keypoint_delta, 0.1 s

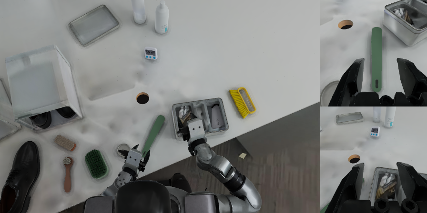R 83 848 258, -30 36 88, 95 1 32, 44. L -75 958 165, 38 47 80, 90 0 -44, 43. Camera 1066, -1 94 33, 100 1 0

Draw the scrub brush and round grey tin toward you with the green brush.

R500500500504500501496500499 L499500500504497500495498503
